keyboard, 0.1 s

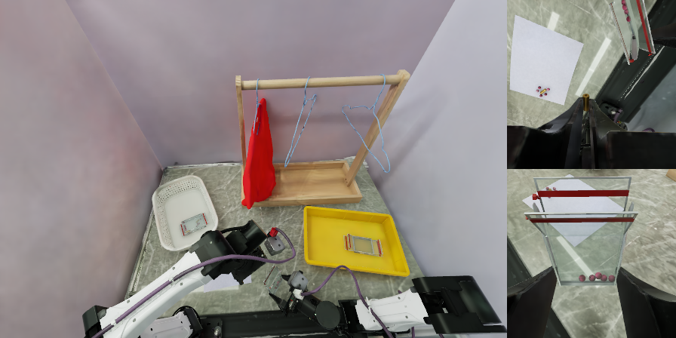R 56 784 163, -79 19 58, 59 -2 81, 66. L -43 679 182, 31 93 17, 49 -1 -87, 6. Camera 893, -2 75 66, 100 3 0

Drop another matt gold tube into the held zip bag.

R> x12 L> d11 s2 q3 x6
